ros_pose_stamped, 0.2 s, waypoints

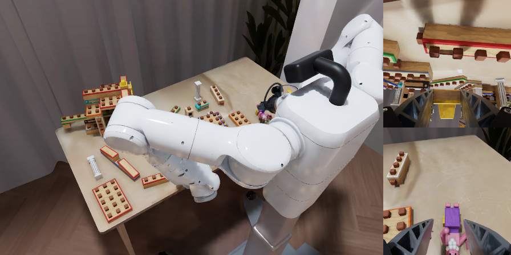R 381 -310 100, 74 -26 -61, -33 -94 0, 37. L 335 193 99, 80 -19 -57, 19 98 -5, 31. Camera -238 542 957, 57 -40 -71, -58 -82 0
right_pose: {position: {x: 0.3808, y: -0.3098, z: 0.0999}, orientation: {x: 0.886, y: -0.152, z: 0.433, w: 0.074}}
right_gripper: {position: 0.0371}
left_pose: {position: {x: 0.3347, y: 0.1927, z: 0.0986}, orientation: {x: 0.075, y: 0.884, z: -0.067, w: 0.457}}
left_gripper: {position: 0.0307}

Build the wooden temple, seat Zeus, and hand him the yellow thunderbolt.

right_pose: {position: {x: 0.3813, y: -0.3157, z: 0.0927}, orientation: {x: 0.886, y: -0.152, z: 0.431, w: 0.074}}
right_gripper: {position: 0.0368}
left_pose: {position: {x: 0.3340, y: 0.1930, z: 0.0910}, orientation: {x: 0.089, y: 0.875, z: -0.068, w: 0.472}}
left_gripper: {position: 0.0000}
